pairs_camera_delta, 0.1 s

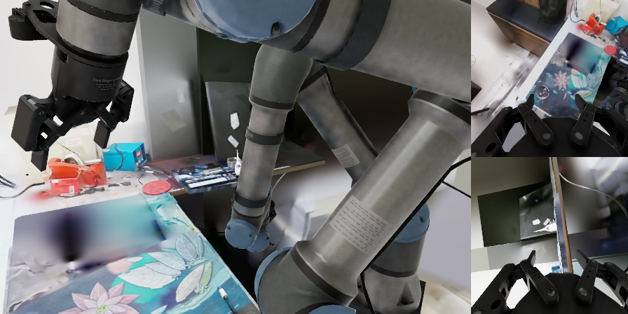R 3 110 1263, -17 -40 90, -16 91 37, 88. L -223 -2 481, -41 73 55, 52 -31 79, 88. Camera 596, 0 -93 -37

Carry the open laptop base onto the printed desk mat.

R: position x=-3 y=+29 z=+3 rotation rx=-0.6 ry=-0.9 rz=-9.3
